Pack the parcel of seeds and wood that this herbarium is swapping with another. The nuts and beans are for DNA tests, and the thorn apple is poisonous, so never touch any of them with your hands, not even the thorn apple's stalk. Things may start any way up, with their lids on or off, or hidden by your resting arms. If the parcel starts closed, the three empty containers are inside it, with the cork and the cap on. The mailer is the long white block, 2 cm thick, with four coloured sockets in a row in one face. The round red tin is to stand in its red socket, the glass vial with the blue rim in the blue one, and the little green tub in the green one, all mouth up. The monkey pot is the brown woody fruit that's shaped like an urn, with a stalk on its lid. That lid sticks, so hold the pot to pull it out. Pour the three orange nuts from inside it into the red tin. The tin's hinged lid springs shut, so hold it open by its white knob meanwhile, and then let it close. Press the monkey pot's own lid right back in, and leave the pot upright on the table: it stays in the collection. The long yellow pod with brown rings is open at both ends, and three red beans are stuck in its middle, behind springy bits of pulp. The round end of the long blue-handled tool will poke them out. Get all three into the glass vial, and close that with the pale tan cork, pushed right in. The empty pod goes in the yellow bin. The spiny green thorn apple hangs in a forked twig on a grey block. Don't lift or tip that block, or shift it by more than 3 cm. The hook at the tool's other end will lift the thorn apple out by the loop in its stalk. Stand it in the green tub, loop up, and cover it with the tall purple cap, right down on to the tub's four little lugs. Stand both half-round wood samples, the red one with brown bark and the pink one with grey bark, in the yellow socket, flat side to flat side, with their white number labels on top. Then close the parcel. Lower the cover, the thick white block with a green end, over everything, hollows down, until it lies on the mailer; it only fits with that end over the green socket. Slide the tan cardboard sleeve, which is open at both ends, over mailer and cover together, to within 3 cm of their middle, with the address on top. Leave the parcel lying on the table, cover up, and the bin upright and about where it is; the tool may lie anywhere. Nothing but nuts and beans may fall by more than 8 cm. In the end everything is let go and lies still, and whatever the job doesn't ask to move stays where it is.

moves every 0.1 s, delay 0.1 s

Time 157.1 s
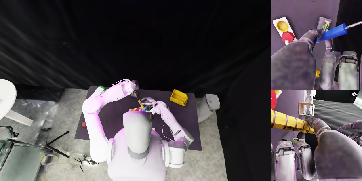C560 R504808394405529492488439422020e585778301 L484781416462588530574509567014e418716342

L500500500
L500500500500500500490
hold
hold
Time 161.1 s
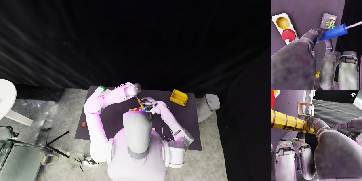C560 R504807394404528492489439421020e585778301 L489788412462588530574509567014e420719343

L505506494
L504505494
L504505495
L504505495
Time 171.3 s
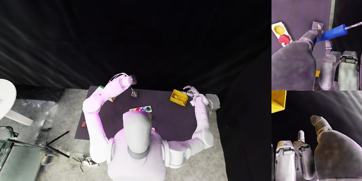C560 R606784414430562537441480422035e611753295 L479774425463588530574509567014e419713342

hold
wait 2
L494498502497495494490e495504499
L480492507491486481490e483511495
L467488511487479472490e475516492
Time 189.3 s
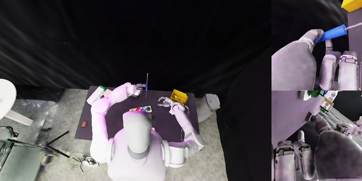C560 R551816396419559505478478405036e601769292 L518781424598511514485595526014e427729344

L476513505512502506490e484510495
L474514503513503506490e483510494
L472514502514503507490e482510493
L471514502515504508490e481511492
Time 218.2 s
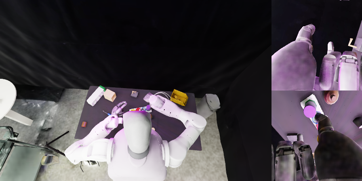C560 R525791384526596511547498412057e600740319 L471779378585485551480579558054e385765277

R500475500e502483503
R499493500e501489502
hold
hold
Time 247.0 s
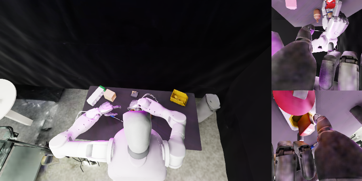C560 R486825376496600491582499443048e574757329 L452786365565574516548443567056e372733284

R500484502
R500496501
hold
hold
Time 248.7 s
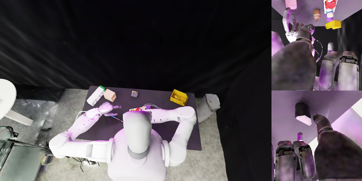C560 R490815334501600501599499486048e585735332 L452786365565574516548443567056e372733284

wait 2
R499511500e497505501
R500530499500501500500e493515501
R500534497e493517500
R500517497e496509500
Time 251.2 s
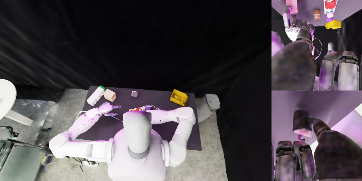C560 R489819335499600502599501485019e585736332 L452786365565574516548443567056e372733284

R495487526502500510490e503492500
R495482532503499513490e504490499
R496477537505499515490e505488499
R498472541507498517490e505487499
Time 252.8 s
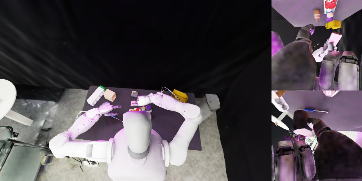C560 R492783378440575529579560511019e590722329 L452786365565574516548443567056e372733284

hold
L500500501e500501500
L501500503498498498500e500502500
L501500505495496496500e501504501
L501499509493493494500e501506501
L501499511491491492500e502508501
L501501513488490491500e502510502
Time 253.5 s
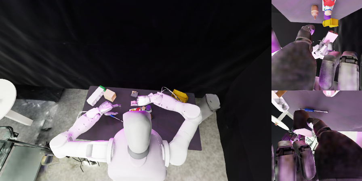C560 R492783378440575529579560511019e590722329 L453786368569570516538446575056e373735285

L501502515486489489500e503511503
L501503516485488488500e503512503
L500505516483488487500e504514502
L500507516480488486500e505515502
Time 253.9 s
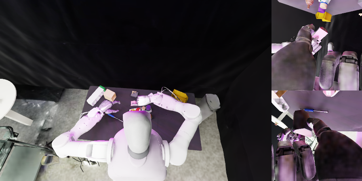C560 R492783378440575529579560511019e590722329 L453787374578561514516459590056e374739286

L501510516478487484500e505516503
L502512514477487483500e506516503
L503514512475488483500e507517502
L505516510474490482500e508518502
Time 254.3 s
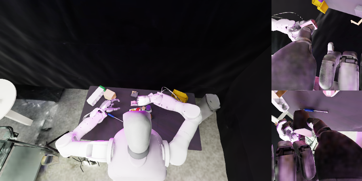C560 R492783378440575529579560511019e590722329 L453791380589544512491491599056e376746287

L507517508474491480500e509518503
L509518505473492480500e509518503
L512517503472494480500e510518502
L515516500472495478500e511519502
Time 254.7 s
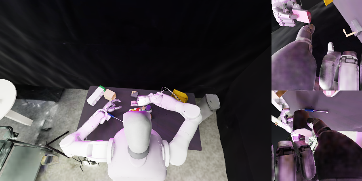C560 R492783378440575529579560511019e590722329 L457799383598517511482541590056e380755288

L517514498473496477500e511518502
L519512496474498477500e512517502
L520509495475499477500e512517502
L521506495477500477500e512517502
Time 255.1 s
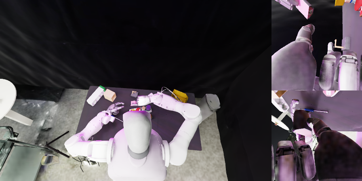C560 R492783378440575529579560511019e590722329 L463803382599491514497572569056e385761289

L521502494478501476500e513516502
L521499494479502476500e513515501
L520497495482502477500e513514501
L518494496484502477500e513513501
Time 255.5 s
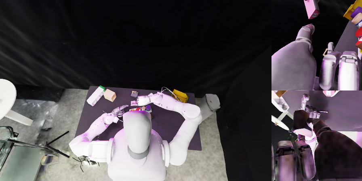C560 R492783378440575529579560511019e590722329 L473804380588458521531586540056e390768290

L515492496485503478500e512512501
L513491497487502479500e511511500
L511490498489502480500e511510500
L509491499490502482500e511509500
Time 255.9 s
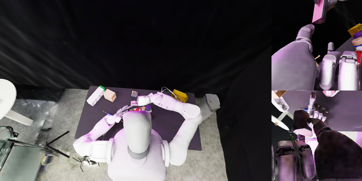C560 R492783378440575529579560511019e590722329 L478800379574439528556579524056e395772290

L507491500492501484500e509508500
L505492500494501486500e508507500
L504493500495501488500e507506500
L503494500496501490500e506504500
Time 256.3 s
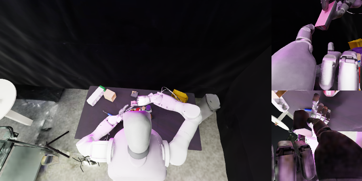C560 R492783378440575529579560511019e590722329 L480796379559427534573567515056e398776290

L502496500497500493500e504503500
L501498500498500496500e502502500
Le501501500
hold
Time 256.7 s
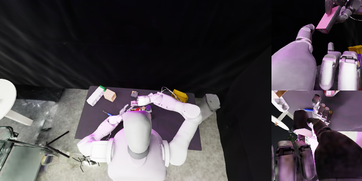C560 R492783378440575529579560511019e590722329 L481795379553424537579560513056e400777290

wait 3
L504494503e500499502
L510483507500499500500e499497507
L511480508e499497507
L505490504e499498504
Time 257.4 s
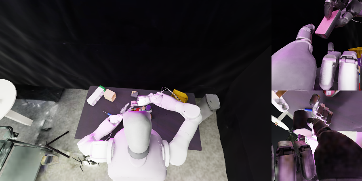C560 R492783378440575529580560511019e590722329 L484791381552423537579560513056e400776292

L501498501
hold
hold
hold
L500500501500499500460
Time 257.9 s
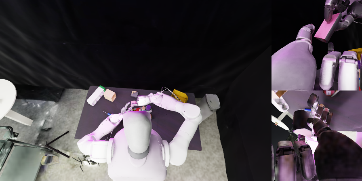C560 R492783378440575529580560511019e590722329 L485789381552423537579560513056e400776292

L500500500500499500460
L500500500500500500474
L500499500501500500491
L500499500501500500491
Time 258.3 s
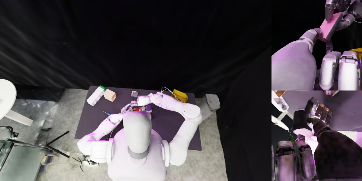C560 R492783378440575529579560512019e590722329 L485789382552424538579560513019e400776292

L500500500500500500492
hold
hold
hold
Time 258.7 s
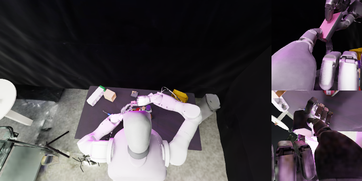C560 R492783378440575529579560512019e590722329 L484789382552423538579560514019e400776293

hold
R500500500500500500521
R500500500500500500521
R500500500500500500513
hold
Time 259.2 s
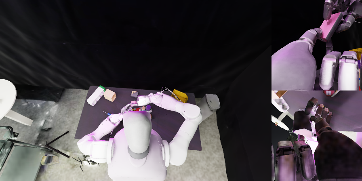C560 R492783378440575529580560511032e591722329 L484789382552423538579560514019e400776293

hold
hold
R507492497e507494495
R519477491e518485485
R521474491e520484483
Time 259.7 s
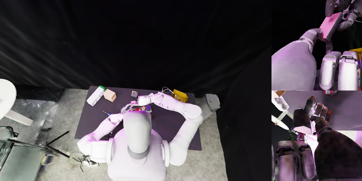C560 R494781377440575528579560511033e592721328 L484789382552423538579560514019e400776293

R511487497e510492491
R503498499
hold
hold
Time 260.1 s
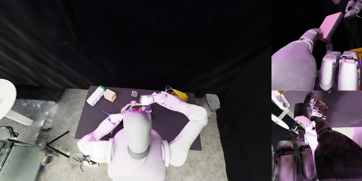C560 R498776375440575529579560511033e596717324 L484789382552423538579560514019e400776292

hold
L500502500501499501490e500500500
L499507501504498506490e501501499
L499512503507496511490e502502498
L498517505510495515490e503503498
L497520505512494517490e503503498
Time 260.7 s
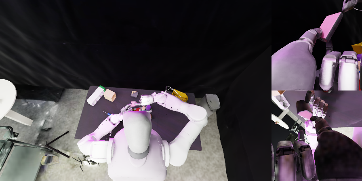C560 R498776375440575529579560511033e596717324 L484793382560428534570568521019e400776292

L495520505512494517490e503503498
L495519504512494517490e503503498
L495517504512495515490e503503498
L496512503510497511490e503503499
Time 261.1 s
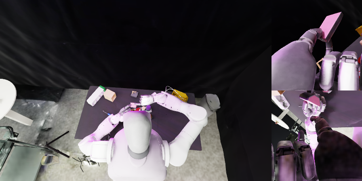C560 R498776375440575529579560511033e596717324 L482801384575440528548578540019e401778291

L497507502506498507490e502502499
L499503501502499503490e500501499
hold
hold
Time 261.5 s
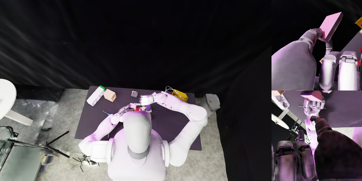C560 R498776375440575529579560511033e596717324 L482804385579444525541579546019e402778291

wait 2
L500499500e500500500
L502498500503501502490e500499502
L505496499506502505490e500499504
L507494499509503507490e499498506
L509494498512504508490e499497508
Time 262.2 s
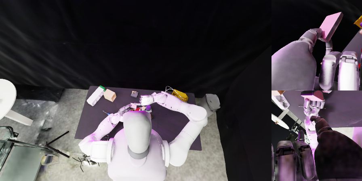C560 R498776375440575529579560511033e596717324 L483803385583447520537578550019e402778292

L510493498514506510490e499496510
L511492497516507512490e499496510
L511492497518507513490e499495511
L512493495520508513490e499494512
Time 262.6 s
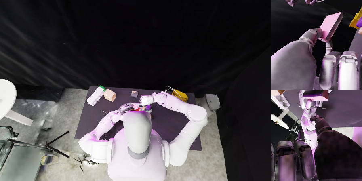C560 R498776375440575529579560511033e596717324 L488800384591460502530571564019e402776296

L512493495522509514490e498493513
L511495494522510515490e498492514
L509498494523510516490e498491514
L508500494524511516490e498491514
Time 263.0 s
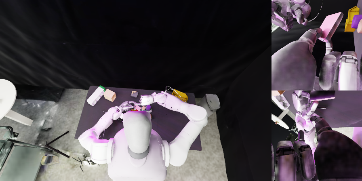C560 R498776375440575529579560511033e596717324 L493799381597489476526550582019e401773302

L506501495523512516490e499491514
L504504495523512517490e498491513
L501506496523512517490e498490512
L499507498522512516490e498490512
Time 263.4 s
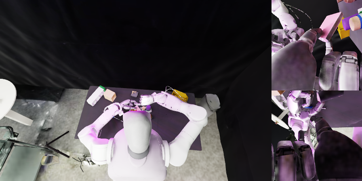C560 R498776375440575529579560511033e596717324 L495800379591520463531530590019e400769307

L496508499520512516490e498490511
L494509500519511516490e498490510
L492509502518511515490e498490510
L490509504516510514490e498490509
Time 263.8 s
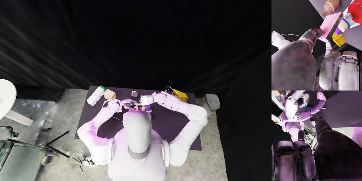C560 R498776375440575529579560511033e596717324 L493804378574553459542512590019e400765312

L489508505514509513490e498491508
L490507505513508512490e499493506
L491506504511506510490e499494505
L492504504508505508490e499495504
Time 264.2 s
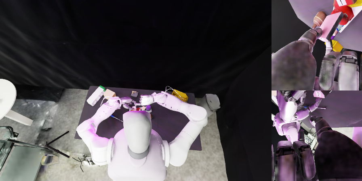C560 R498776375440575529579560511033e596717324 L488808380555575464553502585019e399762315

L493503504505504506490e500496503
L496501502503502503490e500498502
Le499499500
hold
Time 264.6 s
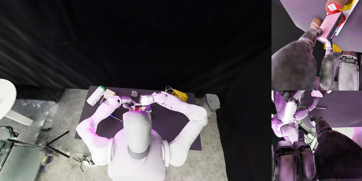C560 R498776375440575529579560511033e596717324 L487809381550580466556501583019e399760316

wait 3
L500505500
L499510500
L499511499499499500490
L500509500
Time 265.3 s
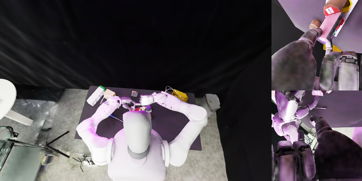C560 R498776375440575529579560511033e596717324 L486811382550580466555501583019e399761316

L500508500
L500508499
L500507499
L501506500
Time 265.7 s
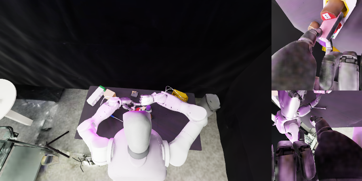C560 R498776375440575529579560511033e596717324 L486815381550580466555501584019e400762316

L501506500
L500506499
L500504499e500496503
L500504500e500496504
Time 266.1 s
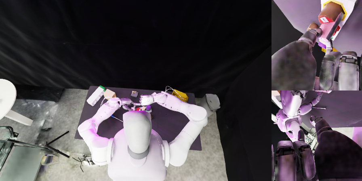C560 R498776375440575529579560511033e596717324 L486817381550580466555501583019e401763316

L499503502
L500504500
L501504500
L500504500
